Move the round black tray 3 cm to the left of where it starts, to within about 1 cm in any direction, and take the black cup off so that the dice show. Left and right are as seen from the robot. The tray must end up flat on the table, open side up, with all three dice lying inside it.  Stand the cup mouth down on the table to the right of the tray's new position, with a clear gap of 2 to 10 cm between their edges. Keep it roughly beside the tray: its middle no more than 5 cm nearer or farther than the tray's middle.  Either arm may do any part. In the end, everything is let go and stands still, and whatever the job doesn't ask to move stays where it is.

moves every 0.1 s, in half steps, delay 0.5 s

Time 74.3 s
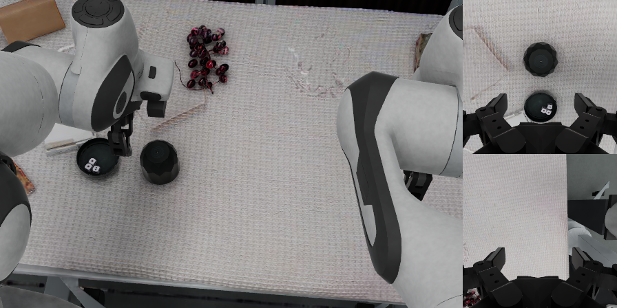C563 R564732361499600498482498402085e544647245 L457772399500600500489500401085e430639309

done
